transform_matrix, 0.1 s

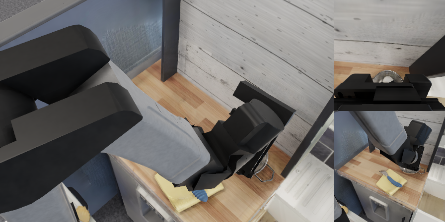R 362 -74 21, 78 7 -62, 8 -100 -1, 27. Camera 40 -184 598, 41 41 -82, 71 -71 0
matrix: 0.617 0.079 0.783 0.362 0.045 -0.997 0.065 -0.074 0.786 -0.005 -0.618 0.021; gripper: 0.027

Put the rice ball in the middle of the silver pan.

matrix: 0.624 0.077 0.778 0.362 0.041 -0.997 0.066 -0.074 0.781 -0.009 -0.625 0.021; gripper: 0.021
